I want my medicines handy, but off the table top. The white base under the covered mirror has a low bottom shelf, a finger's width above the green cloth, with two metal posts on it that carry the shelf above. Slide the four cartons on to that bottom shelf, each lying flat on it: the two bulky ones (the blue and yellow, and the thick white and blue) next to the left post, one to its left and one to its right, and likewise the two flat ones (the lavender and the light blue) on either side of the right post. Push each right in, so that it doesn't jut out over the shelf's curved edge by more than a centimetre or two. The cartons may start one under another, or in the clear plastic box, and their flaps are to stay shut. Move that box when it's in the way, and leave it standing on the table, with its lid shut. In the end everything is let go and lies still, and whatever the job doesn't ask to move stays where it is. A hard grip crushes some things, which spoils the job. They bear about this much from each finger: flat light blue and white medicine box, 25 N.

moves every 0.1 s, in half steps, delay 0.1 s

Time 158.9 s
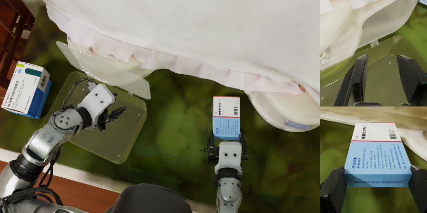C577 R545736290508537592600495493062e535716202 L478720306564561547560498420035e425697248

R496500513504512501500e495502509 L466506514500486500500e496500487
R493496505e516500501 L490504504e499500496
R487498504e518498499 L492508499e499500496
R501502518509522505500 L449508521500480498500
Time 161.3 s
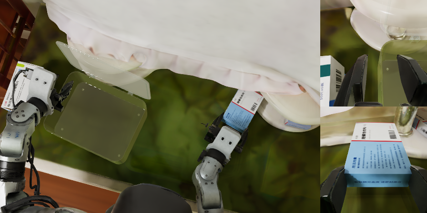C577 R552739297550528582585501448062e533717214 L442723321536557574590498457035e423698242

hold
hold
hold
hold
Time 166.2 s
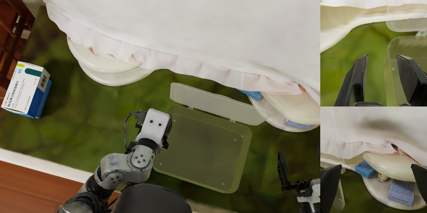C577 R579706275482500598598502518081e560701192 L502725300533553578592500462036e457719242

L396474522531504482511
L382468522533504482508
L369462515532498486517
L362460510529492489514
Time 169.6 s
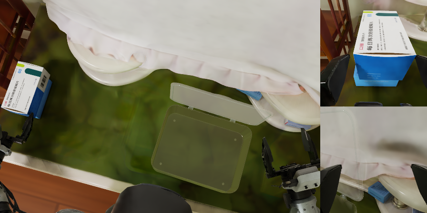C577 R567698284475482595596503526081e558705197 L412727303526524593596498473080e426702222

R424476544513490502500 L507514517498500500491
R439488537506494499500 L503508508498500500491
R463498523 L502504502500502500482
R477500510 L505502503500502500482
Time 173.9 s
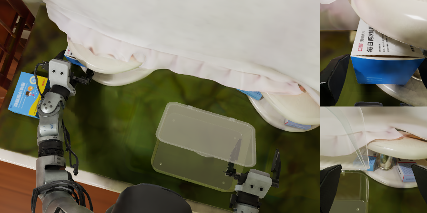C577 R561714277529507595596501471081e534711189 L447735341531526591595497469080e441710254

R566534483475518510500 L492494475
R534524488485510507500 L490492467
R513512492492504503500 L489484469
R501508496 L491484471e494510465
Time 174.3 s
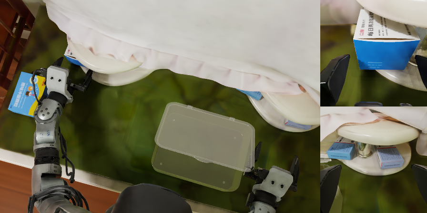C577 R572719275537520591592501462081e537712191 L445736336531528591595499468080e439711249

R499506496 L491484471e497510468
R497506496 L493486485504498497491
R498506498 L497492494502500500491
R498504498 L500496502500500500482
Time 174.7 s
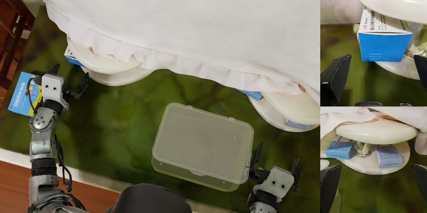C577 R572719275538520590592501461081e537712191 L444734332531527591595498468075e438713244

R498504498 L500498502500500500482
R498504498 L500498502500500500482
L500498502500500500482
L500500500500500500486
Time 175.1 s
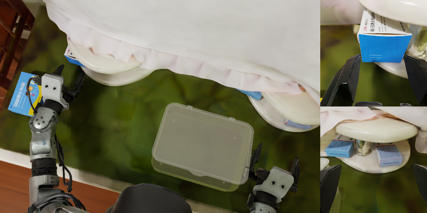C577 R572720275538521590592501461081e537711191 L444734332531526591595498468048e438713244

L500500500500500500493
hold
hold
hold
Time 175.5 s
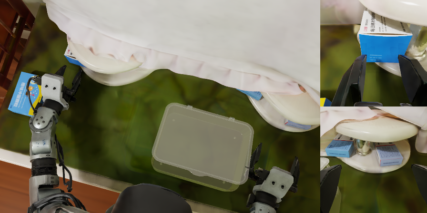C577 R572720275538521590592501461081e538711191 L444734332531526591595498469038e438713244

R510504496 L508502511
R521510494 L514504520
R533512490 L515508528
R538512487 L513512530
R549502477502496500500 L512510532
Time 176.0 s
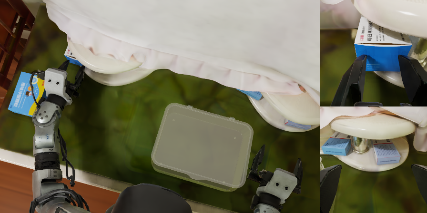C577 R575722274537522590593501462081e539711190 L446733336531525592595498468038e440712248

R560494469502492500500 L512512532
R560490469502492500500 L509510531
R554490472502494500500 L509508529
R535494482 L505508517
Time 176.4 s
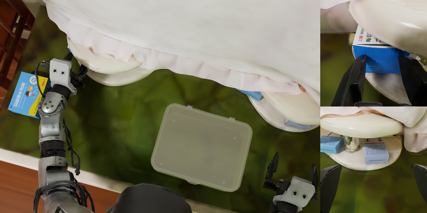C577 R583721270531521593595501468081e543709188 L448733342531525592595497469038e443711254

R520496488 L501506506
R511496494 L489498471
R509496494 L480490443
R507498495 L472476418
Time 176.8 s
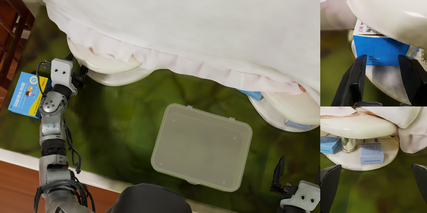C577 R586721269530521593595501469081e544708188 L447736340531528591595499468038e442711252

R507498495 L469462412508500497500
R506498497 L449466417511500496517
R504498499 L433472428513498494517
L417482433511496494522
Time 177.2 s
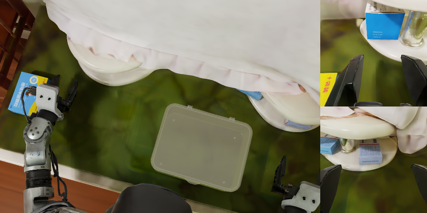C577 R587720268531520593595501468081e545708188 L439734323530528591595499469050e436712236

L409486430509494494514
L407496431506492499521
L405500431504492501515e493492469
L412512434499492504507e495492481
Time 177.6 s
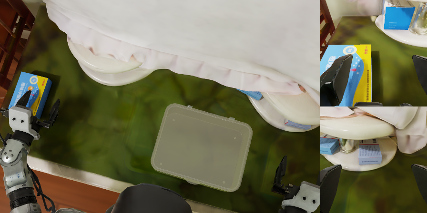C577 R587720268531520593595501468081e545708188 L425732311529523593595499470077e433710228

L414524436493492507500
L431534443487494504500
L444532455486494498500
L467520471489496498500
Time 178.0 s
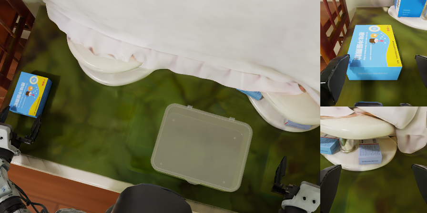C577 R587721268531520593595501468081e545708188 L413736302526527593596500473080e432709226

L479510483494496499500
L488502492
L490502492
L490500492
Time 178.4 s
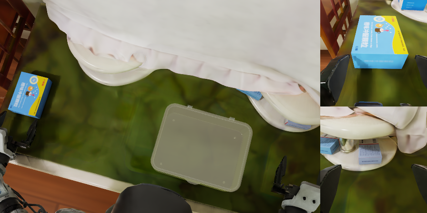C577 R587721268531520593595501468081e545708188 L410738300526529592597498474080e431708226

L491500493
L493498497
L496498499
L496500499
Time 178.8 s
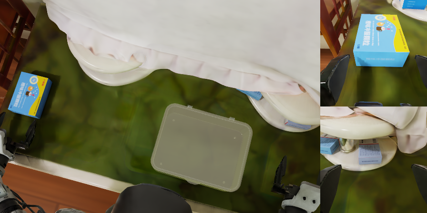C577 R587721268531520593595501468081e545708188 L410738299525530592597498474080e431708226

hold
hold
hold
hold
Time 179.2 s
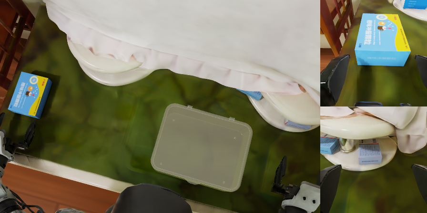C577 R587721268531520593595501468081e545708188 L409738299524530592597498475080e431708226

L506508511
L510514523500502500500
L511520529
L510524525496504503500
L510522525494502503500
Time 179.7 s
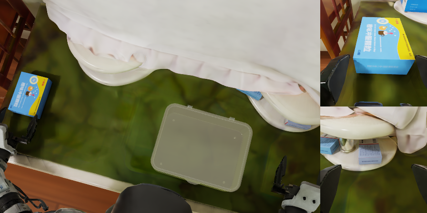C577 R587721268531520593595501468081e545708188 L410739304525528593597498475080e431709230

L512522524
L509516515496502503491
L507512505496502503491
L504506499498502502482
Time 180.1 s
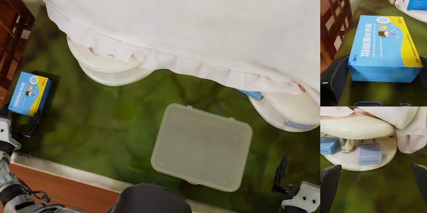C577 R587721268531520593595501468081e545708188 L411741307524529593597498475076e431709234

L506506501496502501485
L506506501496502501487
L506506499496502501491
L508486499498502500491
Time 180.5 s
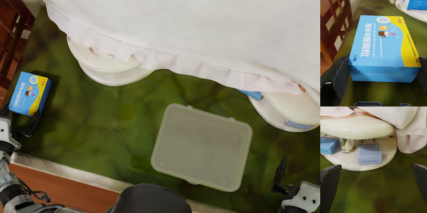C577 R587721268531520593595501468081e545708188 L411741307524529593597498475073e431709233

L510464496498500500491
L536454488496492499490
L562450483497484496490
L599446475497476496490
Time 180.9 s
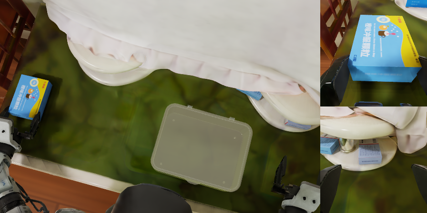C577 R587721268531520593595501468081e545708188 L414738304521535591598499478073e432708225

L619442469496472499490
L632440463494470499490
L633440461492470501490e569516452
L638456466494476499490e572522471
